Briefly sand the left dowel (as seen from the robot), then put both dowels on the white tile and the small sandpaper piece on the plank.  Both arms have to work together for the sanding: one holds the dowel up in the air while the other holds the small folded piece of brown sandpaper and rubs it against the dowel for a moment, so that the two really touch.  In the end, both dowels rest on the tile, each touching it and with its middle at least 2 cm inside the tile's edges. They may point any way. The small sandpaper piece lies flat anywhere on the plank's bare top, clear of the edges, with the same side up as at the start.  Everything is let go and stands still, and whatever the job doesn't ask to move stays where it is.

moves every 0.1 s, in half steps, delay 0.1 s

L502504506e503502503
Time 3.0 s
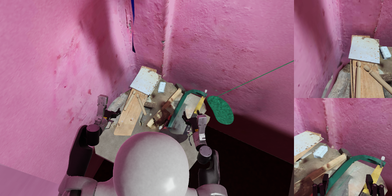C562 R569776374491524597599499510070e575770231 L460776379521558579597497476070e419767260

L506518521e514506514
L515534539498504501500e530512529
L526550552494508502500e544516543
L539558558492510503500e552516553
L552564555492514503500e555512556
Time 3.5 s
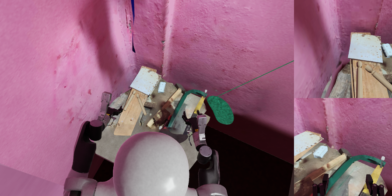C562 R569776374491524597599499510070e575770231 L463784387523560577596499472070e425769266

L562562547491516503500e554508554
L563556537489516504500e551504551
L555540529492514503500e541500542
L536524517494510502500e525500527
L517508506e510500511
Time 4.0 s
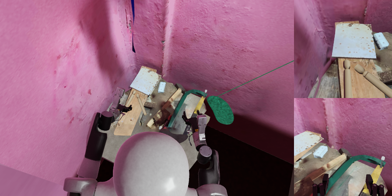C562 R569776374491524597599499510070e575770231 L476798396530567568592500461070e436770277

L505500502
hold
hold
hold
L503504503500500500477
L503510503502500499477
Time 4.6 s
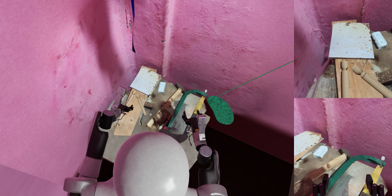C562 R569776374491524597599499510070e575770231 L477799397530567567591500459063e437770278

L504512505502498499484
L503514501
L503514501
L501516502
L503518501
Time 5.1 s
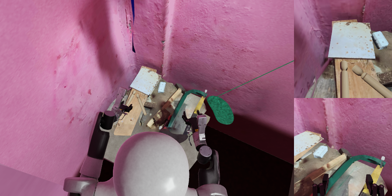C562 R569776374491524597599499510070e575770231 L478801398530567568592500460047e438770278

L503514501
L502514499
L500514500
L499512498e487498500
L499514498e487498500
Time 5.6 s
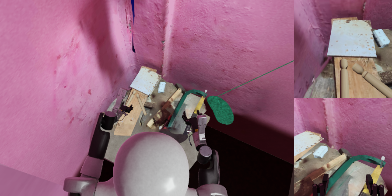C562 R569776374491524597599499510070e575770231 L479804398530567568592499460047e439771278

L496516500
L498512501
L500500500
L500500500500500500500
hold
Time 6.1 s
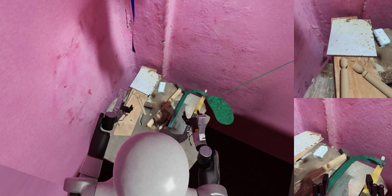C562 R569776374491524597599499510070e575770231 L479805398530566569592500460047e437770278

hold
L499502498
L499500498
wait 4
R494500502501496497485 L500498500500500500460
R489500504504492492485 L500500500500500500460
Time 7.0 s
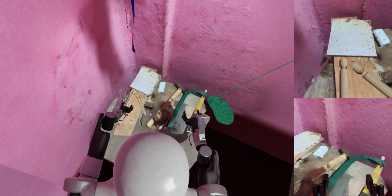C562 R568776374490524597599499511068e576770231 L479805398530566569592500460041e437770278

R477502508507484485489 L500500500500500500465
R468504512510478481500 L500500500500500500482
R465506515511474479500 L500500500500500500482
R465506515511472477500 L500500500500500500482
R465504515512472474500 L500492500
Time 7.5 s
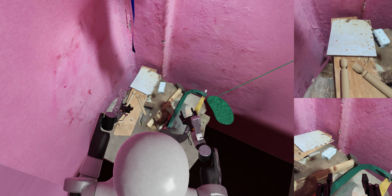C562 R561777376477519595595483527056e583769234 L479805398530566569592500460019e437770278

R465502515512472476500 L500486500
R463504516511472477500 L501470502
R464504518512472476500 L499458503
R464502518512472476500 L498450507
R466502517512474476500 L498452505
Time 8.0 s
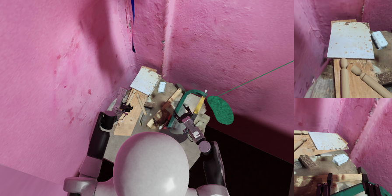C562 R552778380457516589580461546056e593767242 L479800398530567568592500460019e437770279

R466500517512474476500 L500460504
R463502516512472476500 L500470504e487494511
R466502517512472476500 L500484504e488496509
R466502517512472476500 L498492505
R466500517512472476500 L501496502
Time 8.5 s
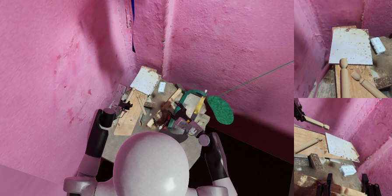C562 R542779383439518577556441558056e599765254 L478794398530566569592499460019e435769281

R466500519512474476500
R466500519512474476500
R464500518512472476500
R465500520512472476500
R465500520512474476500
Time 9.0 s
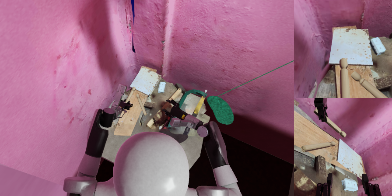C562 R533781386426525562527426561056e601762268 L478794398530566569592500460019e435769281

R466498519513474478500
R468496516512476481500
R478496515510484486500
R481496511507486491500
R483500506505488492500 Le488496502
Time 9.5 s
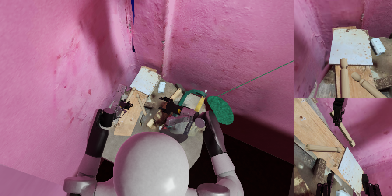C562 R526781389420532550502418557056e599759280 L478793398530566569592500460019e435769281

R484500508505490490500 Le488496502
R485500506505490490500
R488498507504492494500
R489498506504492494500
R487502505504490492500
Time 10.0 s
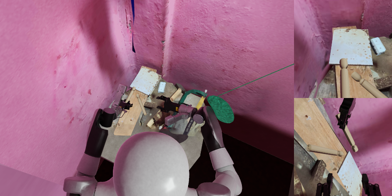C562 R522782390418536544491416553056e598758285 L478793398530566569592500460019e434769282

R491498505502494495500
R495498504
hold
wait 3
L504496505503502501490e498500501
L510482515511510502490e491496505
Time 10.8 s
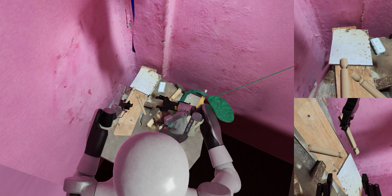C562 R521782391418538542487415552056e597757288 L479793398530566569592500460019e433769282

L520466525523520504490e482494509
L529456527531530510490e472490510
L541456519534542517490e467486514
L548462503534550524490e464484518
L548478486532556529490e463482516
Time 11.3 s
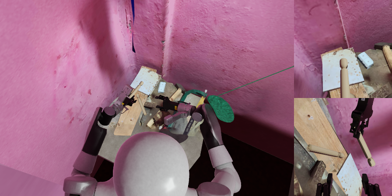C562 R521782391418538542487415552056e597757288 L487783403545551573577520439019e428766284

L544500469528558535490e463480516
L530520459520556537490e466480513
L516532456513550536490e473482512
L502534465509538529490e477486508
L498526477505522519490e487492505
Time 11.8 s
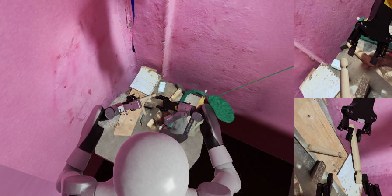C562 R521782391418538542487415552056e597757288 L496784394563554556530550419019e420762288

L497512491501508508490e494496502
L499504498
L498500501
hold
hold
R494502502500500500485
